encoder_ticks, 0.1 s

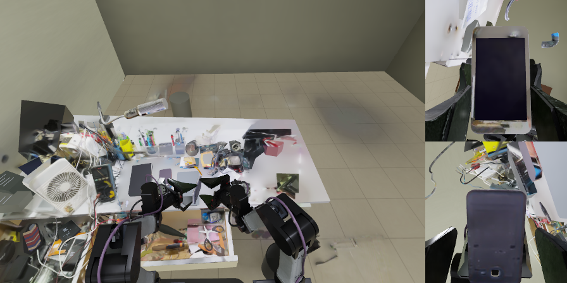R joints 29 106 33 61 -12 102, 359 54 120, 73 65 -20, -31 6 -95, 87. L joints 2 88 27 37 47 -84, 338 95 129, 65 -70 -28, 33 -7 94, 63. Camera -88 14 886, 69 -1 -73, -3 -100 -1
2382,3251,2426,2739,1914,3211,87,2070,3055,2360,2469,2579,1098,63

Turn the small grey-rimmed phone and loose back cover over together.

2400,3264,2444,2738,1943,3218,87,2070,3055,2360,2469,2579,1098,22
